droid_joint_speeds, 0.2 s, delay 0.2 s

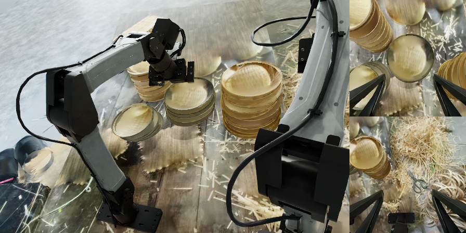R joints -13 77 99 -85 -6 -12, 271 -276 308, 48 -1 -88, 0 -100 1, 98. L joints -14 95 83 -52 -12 -20, 398 163 174, 48 9 -87, 15 -99 -2, 98. Camera -244 -216 702, 61 42 -67, 32 -91 -27

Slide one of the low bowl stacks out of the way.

[0.00, 0.00, 0.00, 0.00, 0.00, 0.00, 0.00, 0.02, -0.02, -0.02, 0.04, 0.03, 0.02, 0.00]
